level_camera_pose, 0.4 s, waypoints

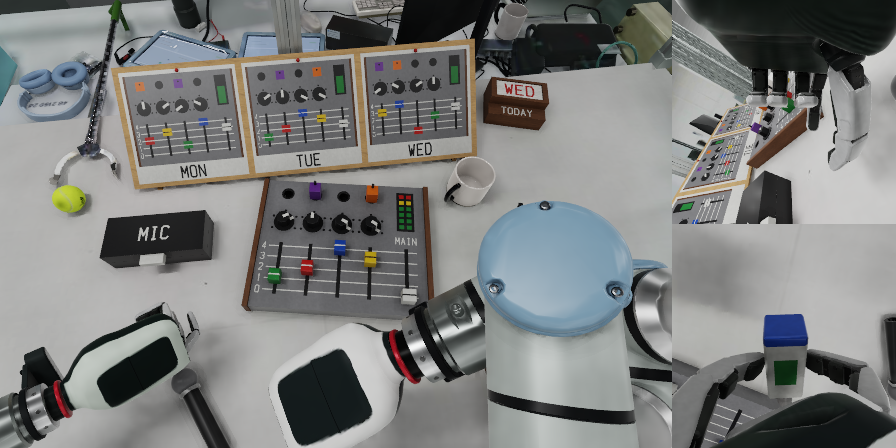R -7 569 -11, 0 100 0, -93 0 -38, 31, tips 27 106 205, 30 150 206, 11 102 144, -14 105 142, -31 108 141. L -320 710 154, -13 71 69, 96 -10 28, 54, tips -33 87 216, -34 155 215, -14 98 148, 10 103 143, 26 109 141. Camera 779, 0 89 46, 100 0 0
R498642247500600500407500462031t500500500i500500500m500500500r500500500l500500500 L420678289487571569596490528054t500500500i500500500m500500500r500500500l500500500

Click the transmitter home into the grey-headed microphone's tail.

R498642247500600500407500462000t500499500i500499500 L430675266490593536589492545051i500501500
